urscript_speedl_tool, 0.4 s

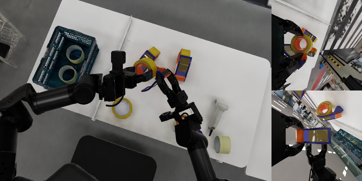R 129 1055 278, -51 -18 84, -54 -70 -47, 60. L 46 1081 296, 54 70 48, 84 -46 -28, 80. Camera 1293, 1 98 19, 100 -1 0

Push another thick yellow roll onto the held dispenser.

speedl(in_tool([0.000, 0.001, 0.000, 0.00, 0.00, 0.00]), a=5) # right
rq_move(206) # right
speedl(in_tool([0.002, -0.004, -0.075, 0.00, 0.00, 0.00]), a=5) # left
rq_move(50) # left
